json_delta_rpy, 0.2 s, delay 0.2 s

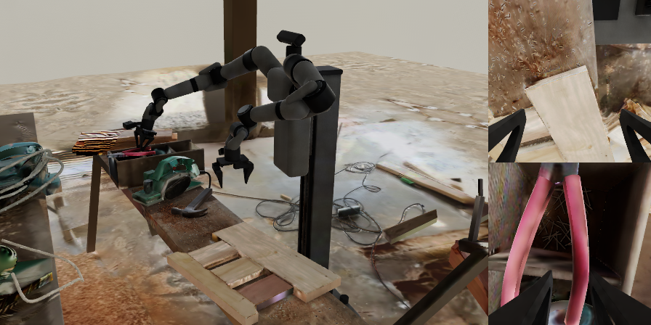R 524 -448 148, 34 3 -94, 29 -95 7, 35. L 291 181 185, -4 0 -100, -100 1 4, 89. Camera 821 1766 871, -32 -88 -34, -94 34 0

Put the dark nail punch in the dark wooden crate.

{"right": {"position": {"x": -4.9, "y": -6.2, "z": 22.8}, "rotation": {"roll": 0.6, "pitch": -1.2, "yaw": -1.1}, "grip": 0.63}}
